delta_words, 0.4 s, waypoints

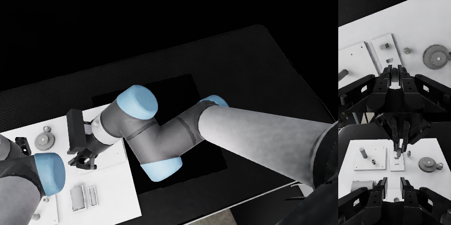R -254 648 191, -68 71 -18, -27 0 96, 23. L -394 695 172, 0 100 1, 3 -1 100, 11. Camera 775, 0 90 44, 100 0 0

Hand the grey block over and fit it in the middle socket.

R right 16 up 5 away 2 open 1 L left 4 down 18 near 2 cw 45 close 10
